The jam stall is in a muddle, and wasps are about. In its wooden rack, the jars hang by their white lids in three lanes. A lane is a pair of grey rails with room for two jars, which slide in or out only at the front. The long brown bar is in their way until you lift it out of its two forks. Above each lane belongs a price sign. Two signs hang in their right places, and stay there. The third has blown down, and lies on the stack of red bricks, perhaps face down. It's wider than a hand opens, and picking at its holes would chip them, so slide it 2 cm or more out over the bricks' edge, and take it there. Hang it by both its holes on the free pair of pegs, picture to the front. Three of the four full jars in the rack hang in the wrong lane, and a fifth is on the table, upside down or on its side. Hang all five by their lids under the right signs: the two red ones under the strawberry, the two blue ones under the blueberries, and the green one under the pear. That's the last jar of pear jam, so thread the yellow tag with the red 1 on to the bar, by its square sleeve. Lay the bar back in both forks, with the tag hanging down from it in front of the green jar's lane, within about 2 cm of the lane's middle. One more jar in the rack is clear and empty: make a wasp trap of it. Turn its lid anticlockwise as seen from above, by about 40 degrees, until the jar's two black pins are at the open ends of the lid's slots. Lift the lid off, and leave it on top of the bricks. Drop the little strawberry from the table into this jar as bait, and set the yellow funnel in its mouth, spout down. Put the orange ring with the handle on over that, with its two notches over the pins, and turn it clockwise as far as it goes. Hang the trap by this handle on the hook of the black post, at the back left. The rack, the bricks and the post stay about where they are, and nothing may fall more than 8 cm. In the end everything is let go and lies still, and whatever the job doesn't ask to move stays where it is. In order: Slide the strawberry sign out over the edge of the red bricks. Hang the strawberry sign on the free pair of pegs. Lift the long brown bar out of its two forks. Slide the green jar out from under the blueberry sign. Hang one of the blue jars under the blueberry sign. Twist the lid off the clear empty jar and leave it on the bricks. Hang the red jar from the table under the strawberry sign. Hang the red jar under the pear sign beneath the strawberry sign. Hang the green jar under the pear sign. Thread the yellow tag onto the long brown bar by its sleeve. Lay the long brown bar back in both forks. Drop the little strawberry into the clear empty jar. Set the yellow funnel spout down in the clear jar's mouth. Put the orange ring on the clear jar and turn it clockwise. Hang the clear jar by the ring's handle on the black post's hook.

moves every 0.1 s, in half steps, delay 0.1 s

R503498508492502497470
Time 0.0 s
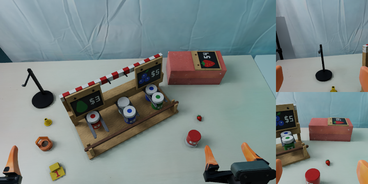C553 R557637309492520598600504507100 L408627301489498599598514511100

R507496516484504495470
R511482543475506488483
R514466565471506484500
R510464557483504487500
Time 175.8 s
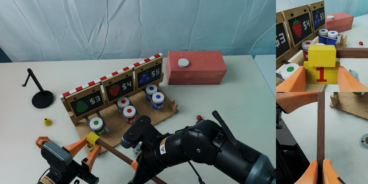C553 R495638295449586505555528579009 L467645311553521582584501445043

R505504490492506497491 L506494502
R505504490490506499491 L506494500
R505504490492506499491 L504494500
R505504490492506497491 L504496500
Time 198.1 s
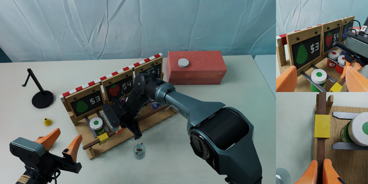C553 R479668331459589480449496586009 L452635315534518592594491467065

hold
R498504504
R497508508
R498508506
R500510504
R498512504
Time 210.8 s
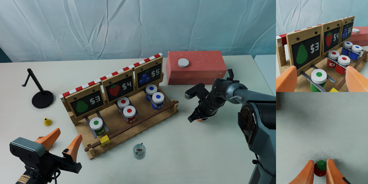C553 R559687358493599511585500553018 L452635315534518592594491467065

R441444486537502480500
R433460486545500485500
R429470485548494497500
R423470487548490505500
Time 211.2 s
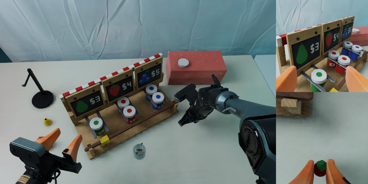C553 R549680353503596527583483552018 L452635315534518592594491467065

R446474497536492506500
R444474490529490514500
R437474480529484520500
R443476480525484518500
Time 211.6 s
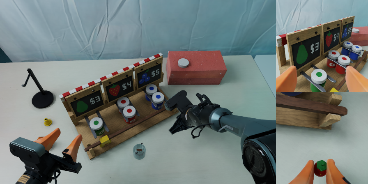C553 R539678350497590544581476554018 L452635315534518592594491467065

R438476474525482522500
R434474468524480526500
R448476473521484521500
R446474466520482525500
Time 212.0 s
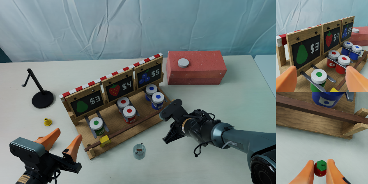C553 R530677344483584552578479560018 L452635315534518592594491467065

R443470458520478529500
R454472469517482523500
R452474461512480525500
R453474453510478527500
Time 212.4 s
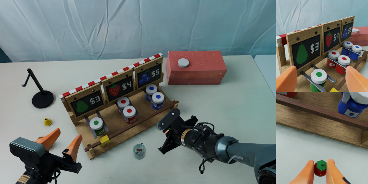C553 R523675337468576556573483566018 L452635315534518592594491467065

R457476455508480527500
R461476457506482524500
R466476462505484522500
R470478464503486520500
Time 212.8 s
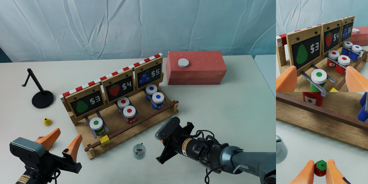C553 R516673329452569553568491573018 L452635315534518592594491467065

R476480468503488518500
R481482477501490514500
R487484485501494512500
R489486489501494510500
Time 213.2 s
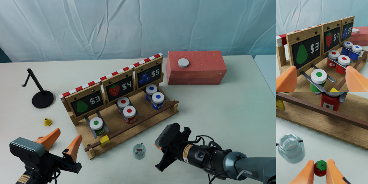C553 R514672324444566550564495577018 L452635315534518592594491467065

R491486487501496510500
R489486485501496510500
R489486485501494510500
R491486487501494508500
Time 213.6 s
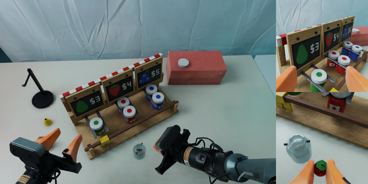C553 R512671322441564548562498578018 L452635315534518592594491467065

R492486494502496506500
R496488498
R498488500
R498488502
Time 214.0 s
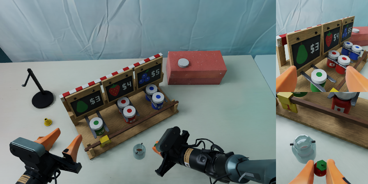C553 R512671320439564547560500580018 L452635315534518592594491467065

R498490502
R498490502
R498492502
R498494502
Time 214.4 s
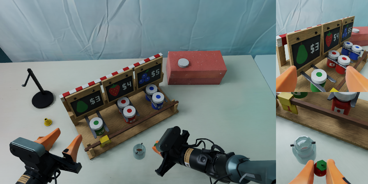C553 R512670320438563547560500580018 L452635315534518592594491467065

hold
hold
hold
R484500501
R468500502
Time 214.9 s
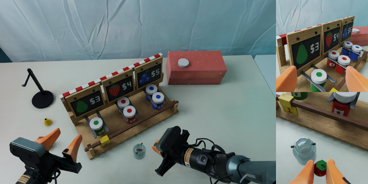C553 R511669320438562547560500580018 L452635315534518592594491467065

R454500505
R453502511
R467506512
R471508510
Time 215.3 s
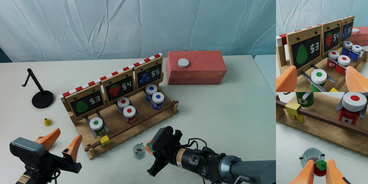C553 R504668320436561547560501580018 L452635315534518592594491467065

R473510508
R476508506
R478508507
R482508507
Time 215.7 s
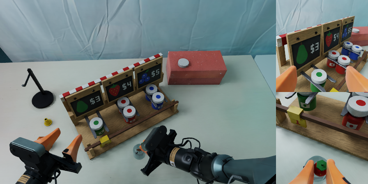C553 R500669320437561548560501580018 L452635315534518592594491467065

R484514507
R488518507
R488520505
R490514505
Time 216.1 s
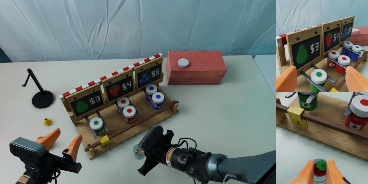C553 R499670321438562547561501579018 L452635315534518592594491467065

R490506505
R492502507
R492502505
R492502505
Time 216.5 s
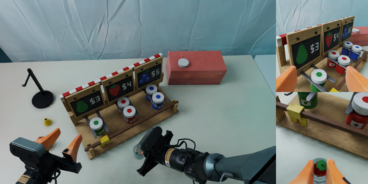C553 R498671321438563547561500579018 L452635315534518592594491467065

R492502505
R494502506
R498500504
hold
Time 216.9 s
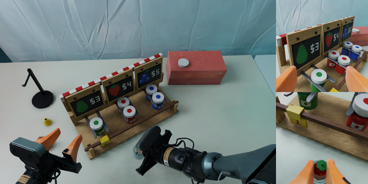C553 R497672321438563547561500580018 L452635315534518592594491467065

hold
hold
R500500500500500500514
R500500500500500500512
R500500498500500500507
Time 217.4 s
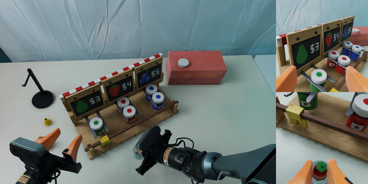C553 R497672321438562547561500580025 L452635315534518592594491467065

hold
hold
hold
hold
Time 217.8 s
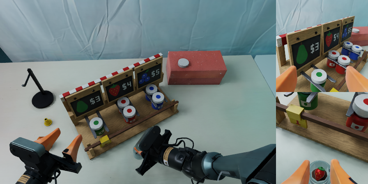C553 R497672321438562548561500580029 L452635315534518592594491467065

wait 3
L486508503498496500465
L472516506496494500465
R510486493 L451532509490490499479
R519472485 L435548508484486499500
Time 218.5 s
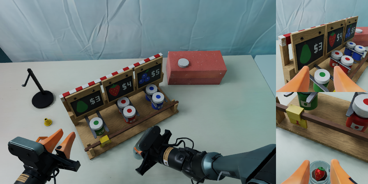C553 R497671321438562548561500579029 L449636316531519593595491470032

R525468480 L438550504482488497500
R534468474 L438552504476486496500
R540464472 L438558504470484494500
R535474478496502498500 L452548503474488496500
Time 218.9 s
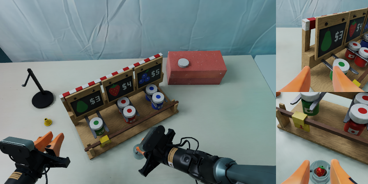C553 R500664319436560548560499580029 L438644318523529593597487480031

R525490486496502496500 L461542510468490498500
R516502493496502496500 L465536520462492500500
R512504497496504496500 L466526538458492503500
R510504499 L465518548455492507500
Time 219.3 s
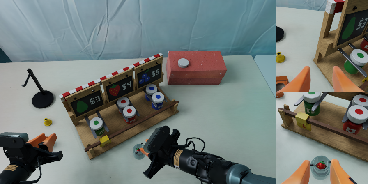C553 R502661317437561547560500580029 L431650321516546588598483491031

R510504499 L466516560453496511500
R508504499 L468514568453500511500
R506502498 L466522568455502511500
R506504498 L462530566457504511500
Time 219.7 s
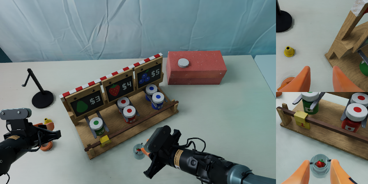C553 R503662317438562548561500580029 L425653331511568573599486498031

R504504498 L471526544469502508500
L468534536469500508500
L462544538469498510500
L462540534471496508500
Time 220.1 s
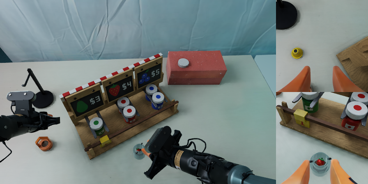C553 R503662317438562548561500579029 L420659340508581558600491499031

L462540526476494506500
L467538518480494507500
L471536516482494505500
L475530512484494505500
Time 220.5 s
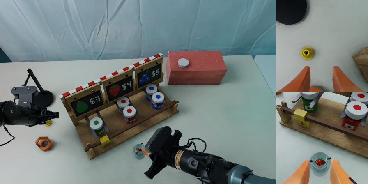C553 R503662317438562548561500579029 L414666345503589546600496502031

L479522511488494503500
L484514507492496501500
L486510505494496502500
L488510503494496502500
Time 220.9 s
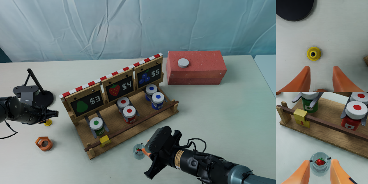C553 R503662317438562548561500579029 L411670347500592540600498504031

L490510503494496502500
L488512503494496502500
L488512503494496502500
L490508503
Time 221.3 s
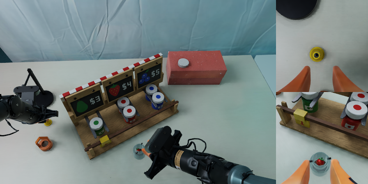C553 R503662317438562548561500579029 L410673347498593537600500505031

L494502502
L496498500
L496498500
L496498500
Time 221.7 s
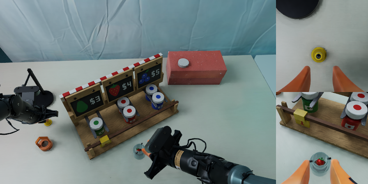C553 R503662317438562548561500579029 L409674347498594535600500506031

L498496500
hold
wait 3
L497516508
L495532516500498500500
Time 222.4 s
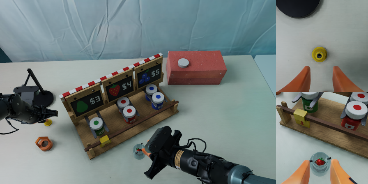C553 R503662317438562548561500579029 L409674347498594535600500506031

L495530516
L495530518
L497524520
L497524520
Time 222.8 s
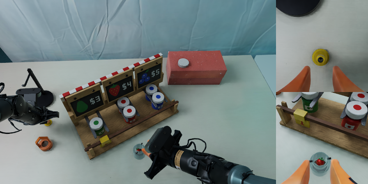C553 R503662317438562548561500579029 L408679349497594533600500507031

L499522518
L499518514
L499516514
L499516514
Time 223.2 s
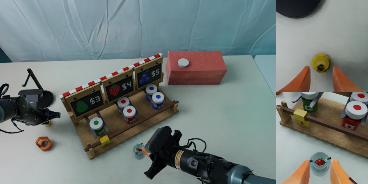C553 R503662317438562548561500579029 L408682350497594533600500508031

L499516514
L499512512
L501506510
L501502508
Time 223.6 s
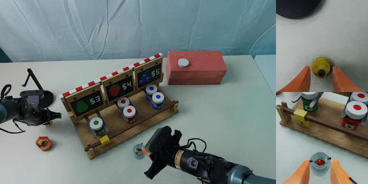C553 R503662317438562548561500579029 L407685351497594533600500508031

L501500508
L502500506
L502500506
L502500506
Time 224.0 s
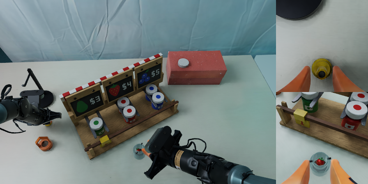C553 R503662317438562548561500579029 L407685352497594534600500508031

hold
hold
hold
hold
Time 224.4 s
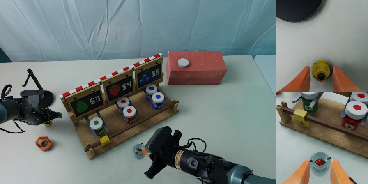C553 R503662317438562548561500579029 L407685352497594535600500507031

L500500500500498500470
L500500500500498500470
L500500500500500500484
L500500500500500500488
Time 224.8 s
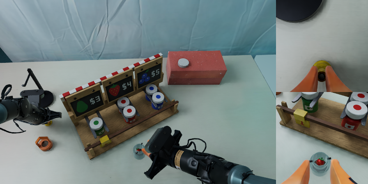C553 R503662317438562548561500579029 L407685352497594535600500508013

L500500500500500500488
L500500498500500500488
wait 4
R498484506502506504517 L500476498
R495470510503512508517 L500452498
R497444522503526514509 L525432480512506501490
